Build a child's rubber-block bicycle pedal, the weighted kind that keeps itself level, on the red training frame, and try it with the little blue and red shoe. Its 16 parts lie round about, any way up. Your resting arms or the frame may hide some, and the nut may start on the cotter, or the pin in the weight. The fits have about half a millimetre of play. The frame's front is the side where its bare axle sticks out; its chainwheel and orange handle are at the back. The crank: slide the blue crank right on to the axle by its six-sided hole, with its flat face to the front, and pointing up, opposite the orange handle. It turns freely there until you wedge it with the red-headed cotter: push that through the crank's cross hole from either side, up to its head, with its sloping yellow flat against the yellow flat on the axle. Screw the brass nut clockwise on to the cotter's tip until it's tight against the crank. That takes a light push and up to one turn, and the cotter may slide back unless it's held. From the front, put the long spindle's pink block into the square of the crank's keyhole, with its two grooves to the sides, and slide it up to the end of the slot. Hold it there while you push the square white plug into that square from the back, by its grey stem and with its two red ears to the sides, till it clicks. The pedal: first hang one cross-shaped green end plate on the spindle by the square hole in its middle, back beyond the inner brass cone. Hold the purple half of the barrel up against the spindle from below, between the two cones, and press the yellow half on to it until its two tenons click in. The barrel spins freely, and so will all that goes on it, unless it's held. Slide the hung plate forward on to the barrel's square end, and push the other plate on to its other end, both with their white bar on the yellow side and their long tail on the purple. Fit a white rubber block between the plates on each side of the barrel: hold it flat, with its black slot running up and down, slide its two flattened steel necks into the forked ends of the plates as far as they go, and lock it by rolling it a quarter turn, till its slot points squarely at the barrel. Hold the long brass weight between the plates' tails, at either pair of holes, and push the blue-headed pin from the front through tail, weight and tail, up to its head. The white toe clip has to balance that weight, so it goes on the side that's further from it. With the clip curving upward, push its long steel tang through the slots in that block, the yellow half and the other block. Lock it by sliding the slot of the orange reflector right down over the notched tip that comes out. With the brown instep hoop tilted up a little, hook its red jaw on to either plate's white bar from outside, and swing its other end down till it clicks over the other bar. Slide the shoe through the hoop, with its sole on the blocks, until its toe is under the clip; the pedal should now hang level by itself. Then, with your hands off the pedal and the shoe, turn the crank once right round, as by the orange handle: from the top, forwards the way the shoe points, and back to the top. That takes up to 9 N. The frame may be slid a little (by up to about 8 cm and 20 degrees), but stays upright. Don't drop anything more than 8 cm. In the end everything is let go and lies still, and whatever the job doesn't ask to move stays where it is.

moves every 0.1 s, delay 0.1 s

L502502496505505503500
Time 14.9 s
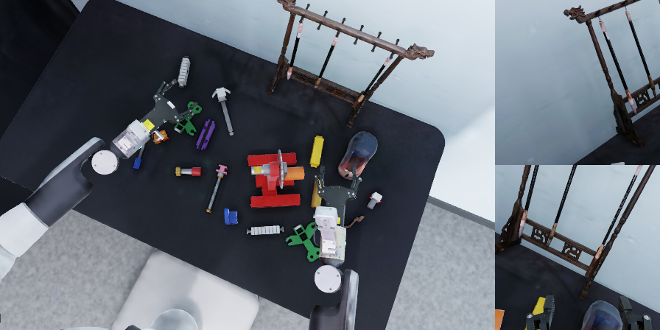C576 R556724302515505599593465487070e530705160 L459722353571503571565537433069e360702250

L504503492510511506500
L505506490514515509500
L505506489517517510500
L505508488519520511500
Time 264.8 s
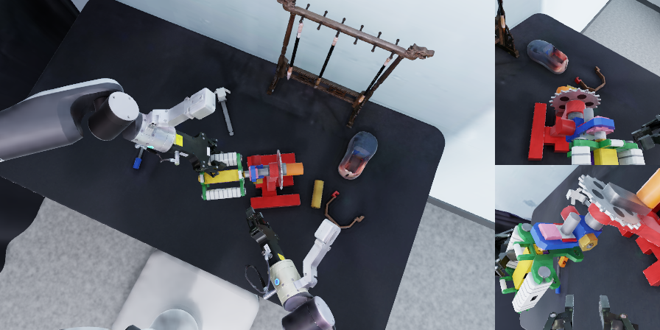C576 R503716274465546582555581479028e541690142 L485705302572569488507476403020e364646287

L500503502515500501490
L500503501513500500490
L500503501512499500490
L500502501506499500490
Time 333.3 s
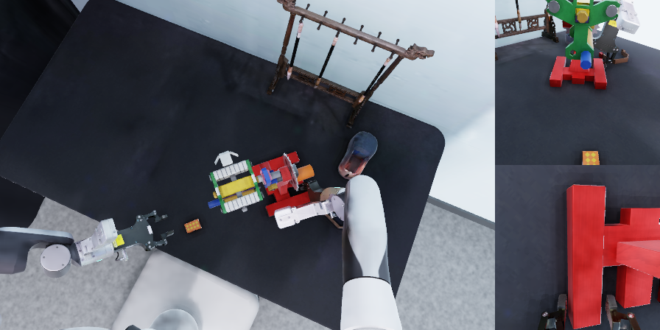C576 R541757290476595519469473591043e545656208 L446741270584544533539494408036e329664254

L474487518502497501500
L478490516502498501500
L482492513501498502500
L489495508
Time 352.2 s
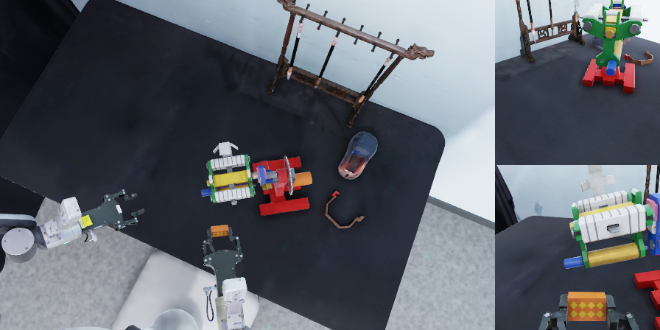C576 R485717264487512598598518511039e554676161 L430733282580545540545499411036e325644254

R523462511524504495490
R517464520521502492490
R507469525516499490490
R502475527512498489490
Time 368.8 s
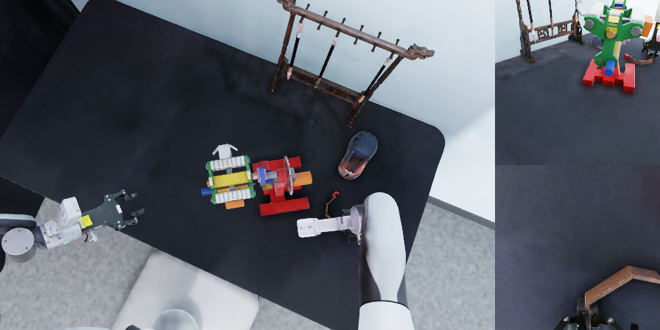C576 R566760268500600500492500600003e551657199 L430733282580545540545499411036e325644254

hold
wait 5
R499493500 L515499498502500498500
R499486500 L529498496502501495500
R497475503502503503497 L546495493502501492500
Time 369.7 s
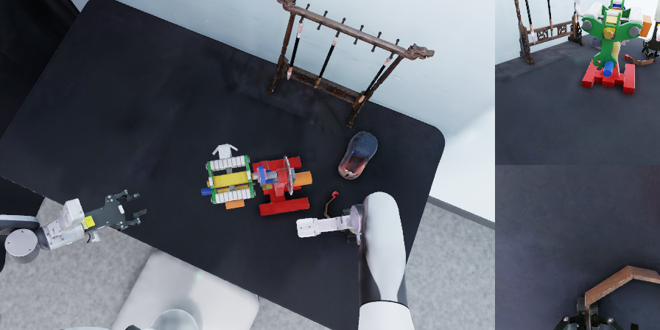C576 R565758268500600500491500600004e552657198 L433733281581543540545500410036e326648254

R494468504502505505497 L553495494504501491500
R490459505503508509497 L558493493504501489500
R484454507504510512497 L558494494503501489500
R481450508505514515497 L550494494502501491500
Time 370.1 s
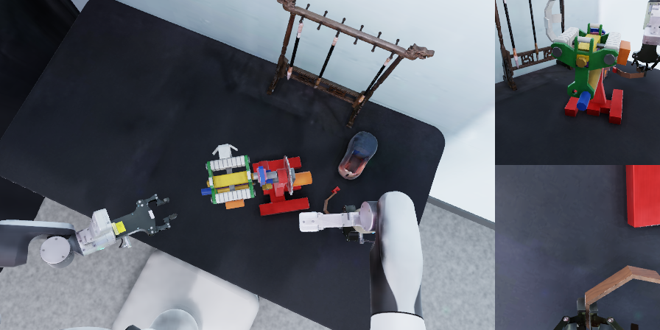C576 R561745269490599503501498600004e554652194 L454731278586531541543499410036e331667255

R476449509505517518497e508480483 L541495495502501493500
R474449510506518520497e508481481 L522497498502500496500
R475450509506518519497 L508499500
R473452508506519521497
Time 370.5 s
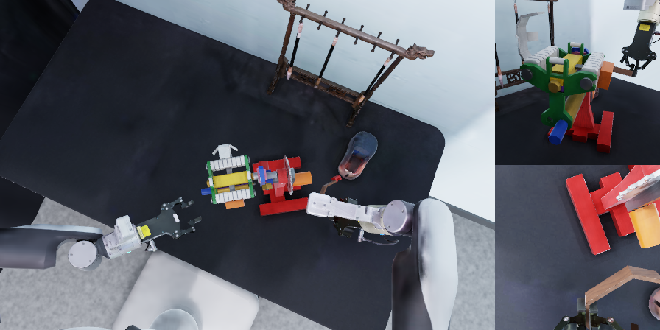C576 R550725273465592515527494596004e557646187 L467730277588523540542498409036e338680255

R470453509506520522497
R470456509506521522497
R469459508506520523497
R469464507506520523497
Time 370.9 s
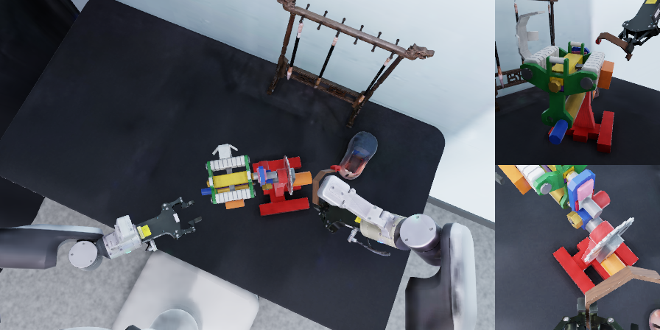C576 R537706278445575537555500584003e560646176 L467730277588523541542498409036e338680255

R469467507506520523497
R468471506505520523497
R469474505505520523497
R468478505505520523497
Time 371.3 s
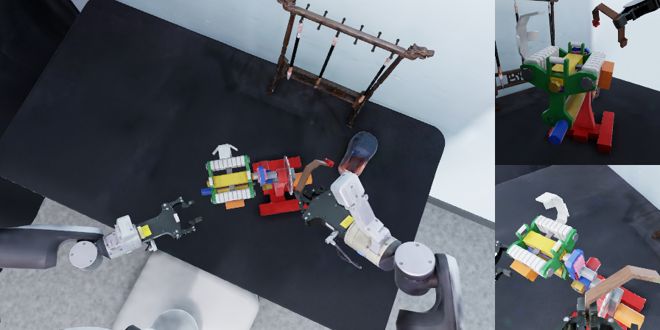C576 R524691283438549561575515564003e561649164 L467730277588523541542498409036e338680255

R468481505505520523497
R466485505505519523497
R466487505505519523497
R465491505504519523497
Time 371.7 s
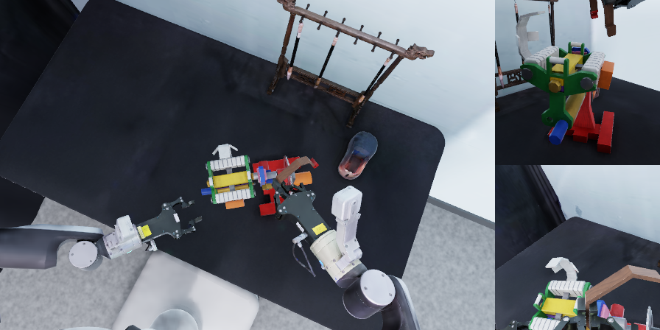C576 R512682287448523582583538542004e560652156 L467730277588523541542498409036e338680255

R464493505504519524497
R462499504504517523497
R462502504504516522497
R467505503503513518497
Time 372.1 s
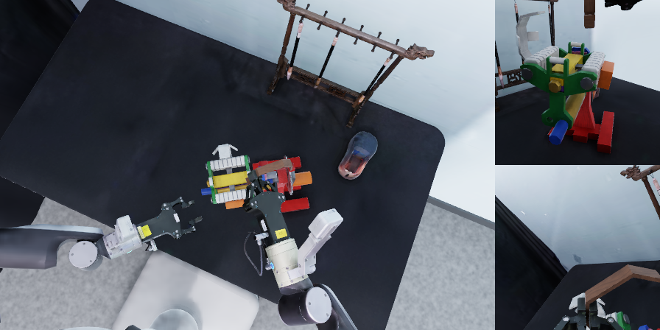C576 R501678291471501596576561522004e559659161 L467730277588523541542498409036e338680255

R469507502503509515497
R478508501502506510497e490527520
R482509500500503506497e491521513
R490508500500501503497
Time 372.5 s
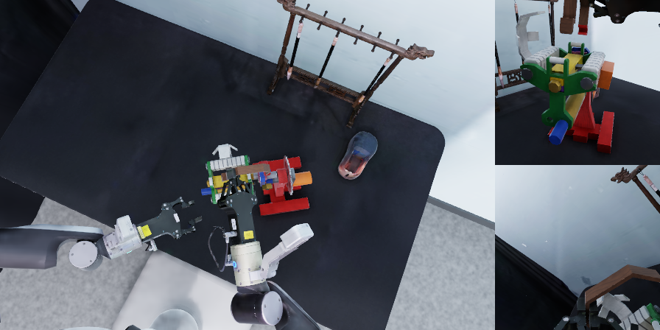C576 R492680292485493599566573515004e557670171 L467730277588523541542498409036e338680255

R492507500
R494506499
R494506499
R495506500
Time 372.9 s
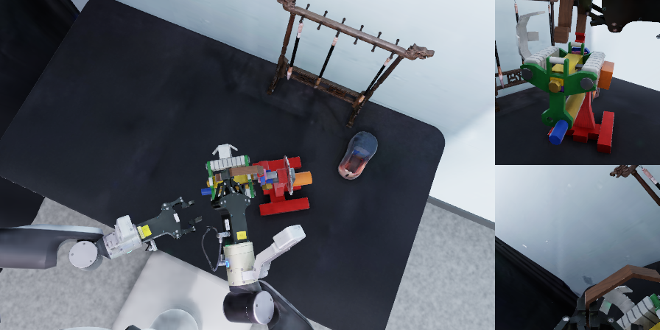C576 R489682292485493599565575515004e555673173 L467730277588523541542498409036e338680255

R496505500
R498503499
hold
hold
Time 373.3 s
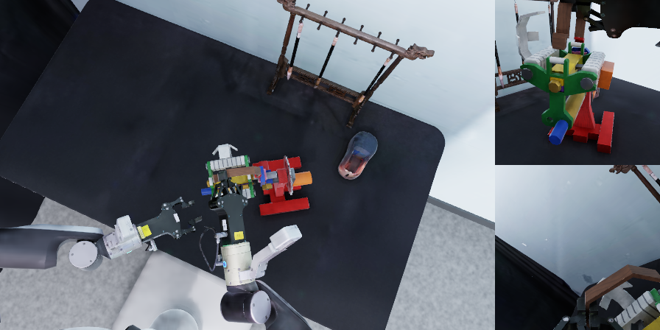C576 R488684292485493599565575515004e554674174 L467730277588523541542498409036e338680255

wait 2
R497501499
R495502498500499500497
R493502498
R494500498
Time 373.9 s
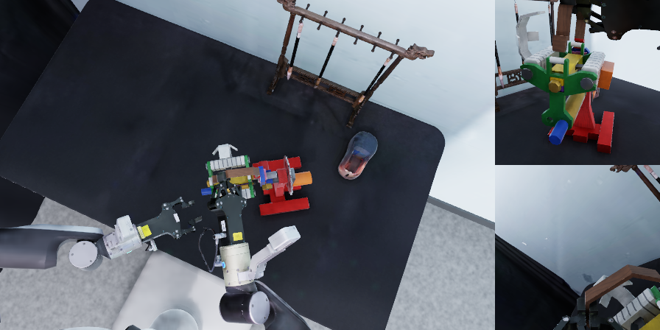C576 R487684291485493599565575515004e554674174 L467730277588523541542498409036e338680255

R494499499
R495499499
R495499499
R495499499
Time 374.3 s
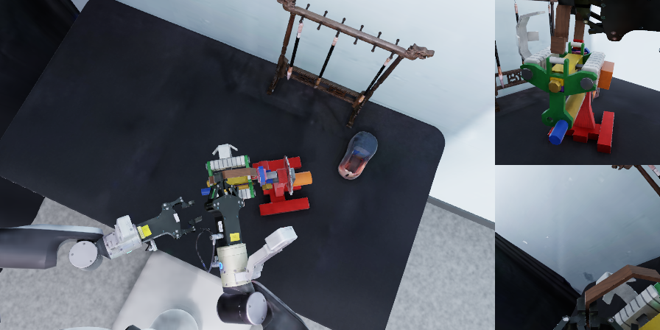C576 R485685291485493599565574515004e554675175 L467730277588523541542498409036e338680255

R495499499
R495499499
R496499499
R497499499
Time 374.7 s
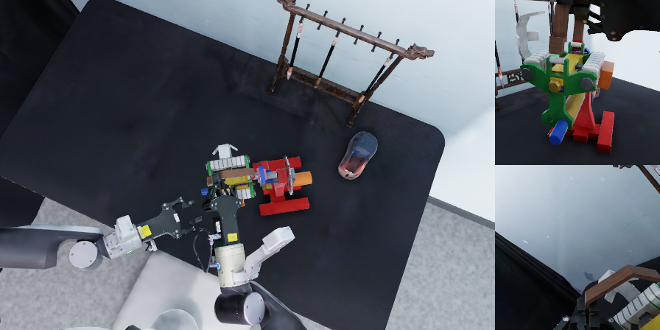C576 R484684291485493599565574515004e554675176 L467730277588523541542498409036e338680255

R498499499
R498499499
hold
hold
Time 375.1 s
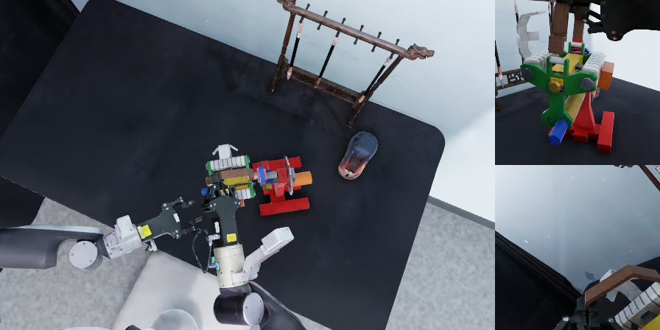C576 R484684291485493599565575515004e554675176 L467730277588523541542498409036e338680255

hold
R499500499
R498501499501499499497
R497502499501499497497
R497503499501500496497
R496503500501501495497
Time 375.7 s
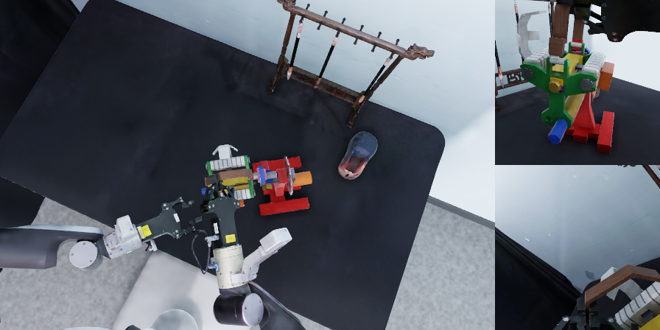C576 R483685290484492598567573517004e554675176 L467730277588523541542498409036e338680255

R496504500501500495497
R496504500501500495497
R497504500501500494497
R497504500501500495497
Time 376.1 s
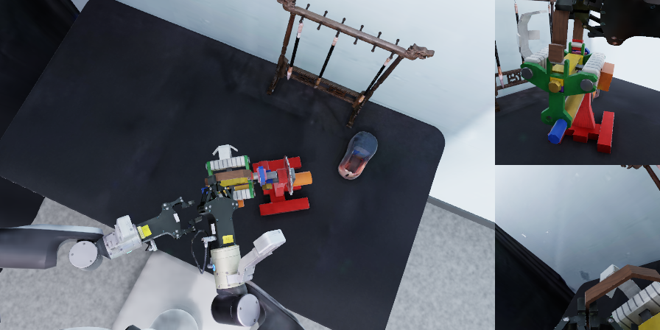C576 R482686290484492598572567517003e553676177 L467730277588523541542498409036e338680255

R497503500501500495497
R497503501501500494497
R497504501501500492497
R498504501500500494497
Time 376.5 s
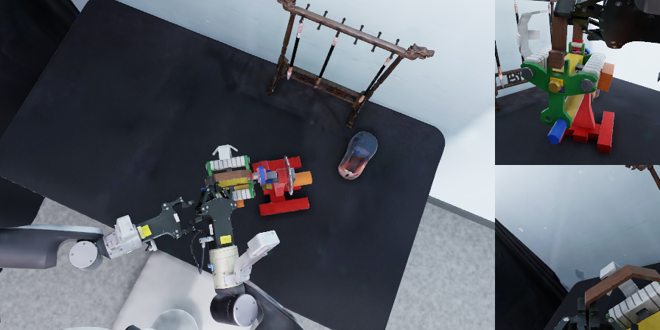C576 R481688290484492598577561517003e553676178 L467730277588523541542498409036e338680255

R500503501
R501503501
R501505501
R501506501
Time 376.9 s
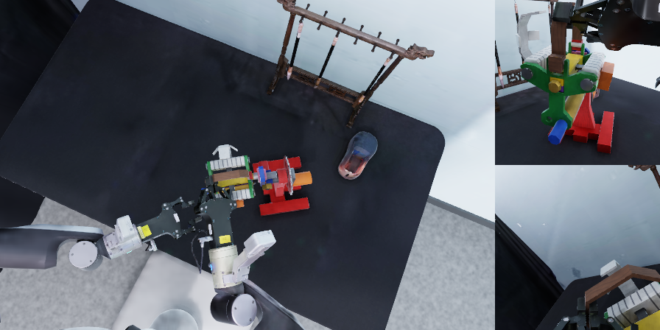C576 R481688290484492598579558518003e553676179 L467730277588523541542498409036e338680255

R501507501499501499497
R501507500
R502506500
R502506500
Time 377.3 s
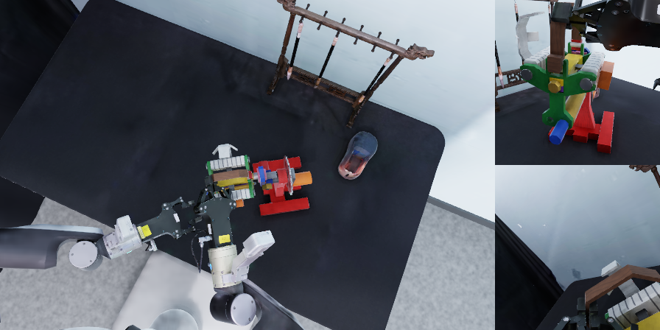C576 R480688290484492598580558518003e553676179 L467730277588523541542498409036e338680255

R502506500
R502506500
R502506500
R502506500
R502506500
R502506500
R502506500
R502505500
R502505500
R502506500
R501503500
R500500499500500500497
R500500499500500500514
R500500500500500500513
R500500500500500500510
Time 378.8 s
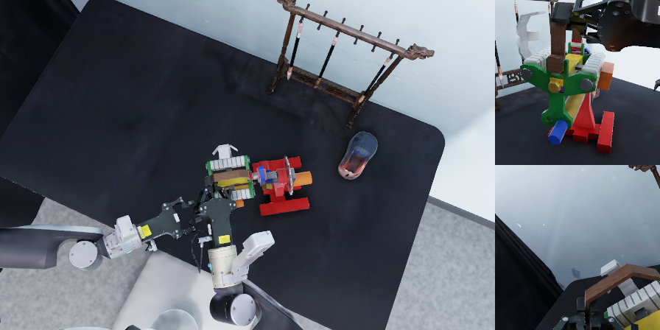C576 R480689290484492598580558517009e553676179 L467730277588523541542498409036e338680255

R500497500
R500497500
R500497501
R500497501
R501497494
R502499488
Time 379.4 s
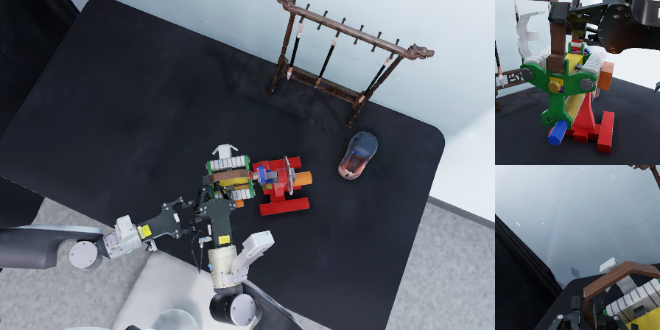C576 R480689290484492598580558517015e553676178 L467730277588523541542498409036e338680255

R509500483
R516499481498501500500
R527497485497503499540
R533495489496503498540
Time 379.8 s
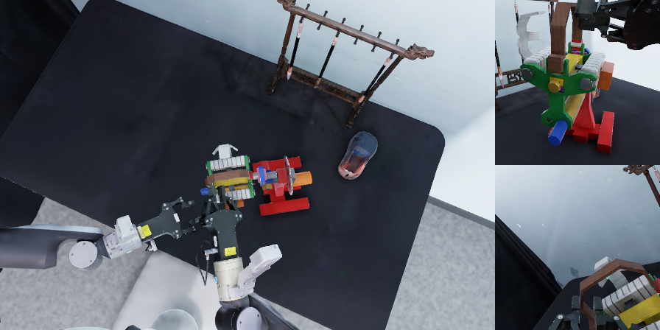C576 R485688284485494599580558516020e555673172 L467730277588523541542498409036e338680255

R529494493497503497540
R531495496497503497525
R534498497495504497513
R538497497495505496505
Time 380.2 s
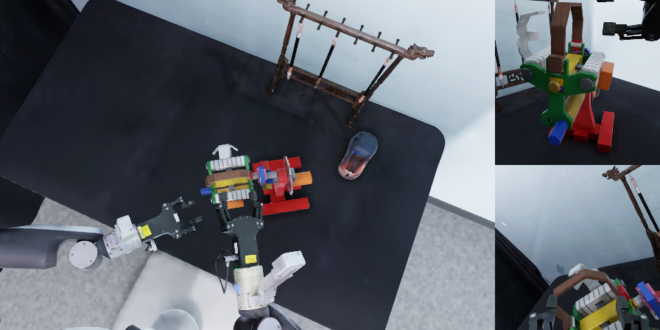C576 R497688281489501599582556509066e558665162 L467730277588523541542498409036e338680255

R536500498496504496500
R538505499495505496500
R539508499494505496500
R537509500495505496500
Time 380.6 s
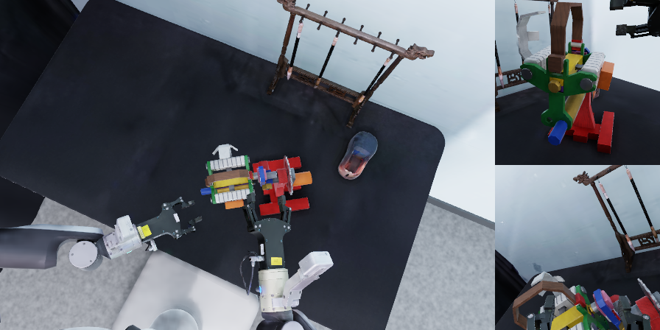C576 R511690280495509599585553500069e559659154 L467730277588523541542498409036e338680255

R537512501495506496500
R535514502494505496500
R533516503494505495500
R533518504494505495500
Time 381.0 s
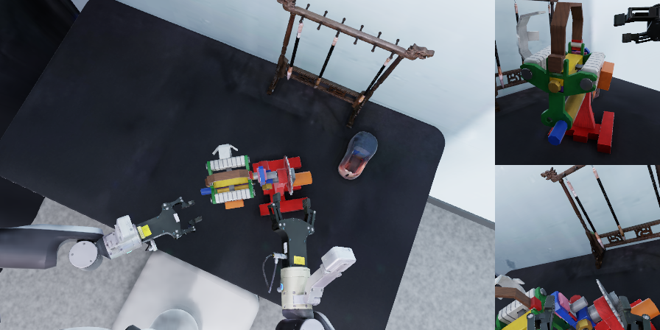C576 R525696280502518598587547489069e559656150 L467730277588523541542498409036e338680255

R531520504494505495500
R530521506494506495500
R528524507494505495500e500509506
R526524507494505496500e500510507
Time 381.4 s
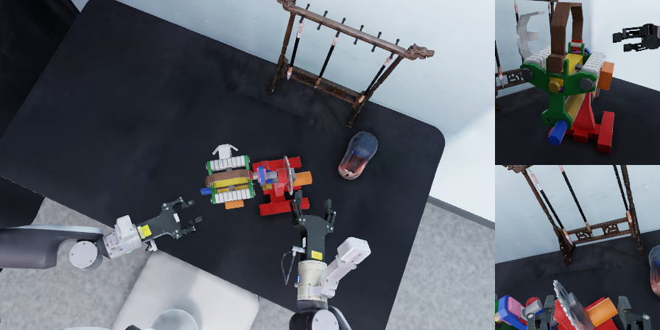C576 R537704282511526596589540479069e559657151 L467730277588523541542498409036e338680255

R525527507493506496500
R523527509493505495500
R522526510494504495500
R522527512494505495500
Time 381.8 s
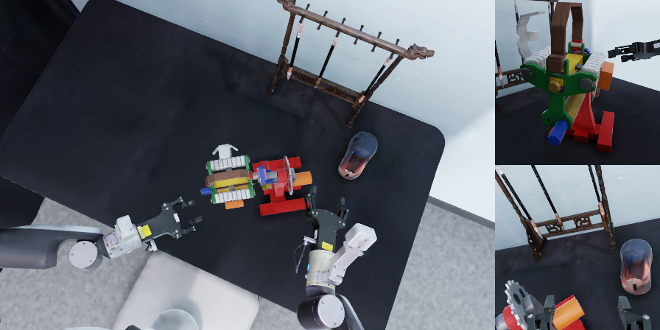C576 R547715285520534592590531469069e559660156 L467730277588523541542498409036e338680255

R521528513493506495500
R519527514493505495500
R519526515494505495500
R519526517494505494500
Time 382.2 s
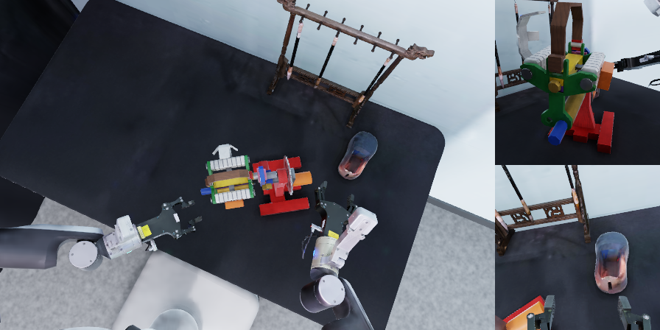C576 R556727289530541586589521459069e558665164 L467730277588523541542498409036e338680255

R517526517493505494500
R516524518494505495500
R514521518495505496500e491516524
R510518515495504496500e491515521
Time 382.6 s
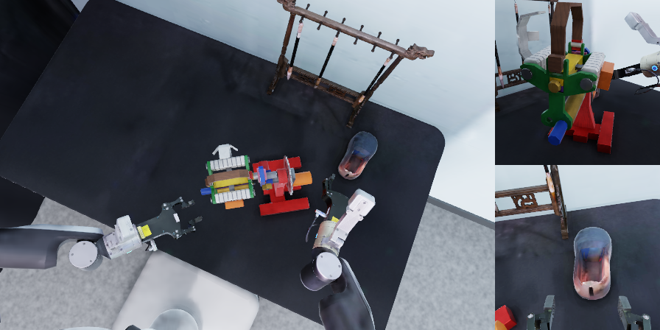C576 R564737296539546580587511451069e556670174 L467730277588523541542498409036e338680255

R507516512496503497500
R504510508498502498500
R504507506498502498500
R504508506498501498500
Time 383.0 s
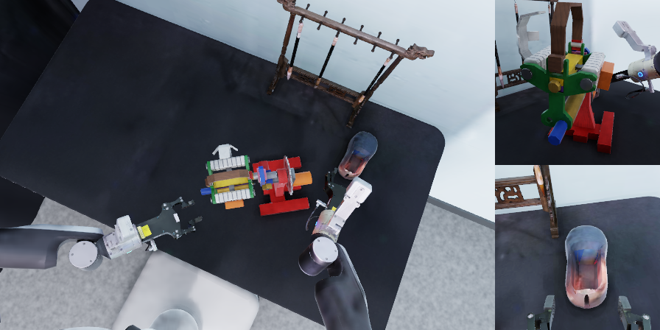C576 R567742300544548576585505447069e553674180 L467730277588523541542498409036e338680255

R504508507498501499500
R503506506499501499500
R502504506499501499500
R503504505499501498500
